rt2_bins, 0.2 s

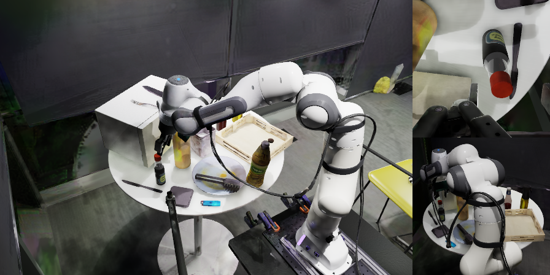R 524 409 217, 18 16 -97, -62 79 2, 65. Camera -372 732 1031, 67 -39 -63, -50 -86 0

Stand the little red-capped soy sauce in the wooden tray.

0 130 130 124 128 128 128 68
